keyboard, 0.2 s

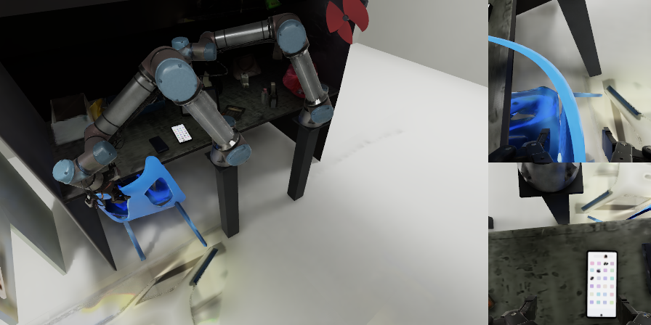R -283 717 1203, 0 100 0, -88 0 -47, 88. L -520 880 737, 25 87 43, 40 31 -86, 61. Camera 917, 0 69 72, 100 0 0

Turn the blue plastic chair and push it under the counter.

L> a6 r29 s14 z18
